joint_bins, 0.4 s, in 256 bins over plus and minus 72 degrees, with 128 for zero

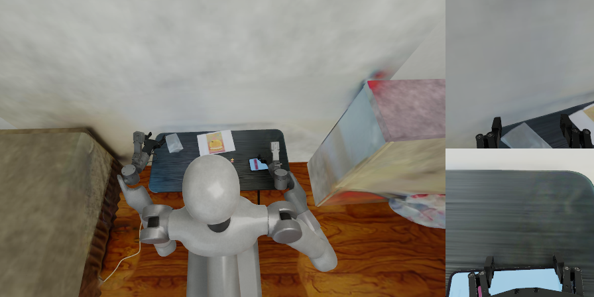R joints -22 39 -3 -124 49 38 -23, 427 -260 46, 79 9 -60, 11 -99 0, 70. L joints 4 11 -31 -126 -2 49 -47, 461 324 226, 93 -25 -26, -26 -97 3, 70. Camera -146 -24 1228, 47 1 -88, -1 -100 -2

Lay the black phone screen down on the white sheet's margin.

136 126 121 138 127 129 128 255 128 128 128 128 128 128 128 255
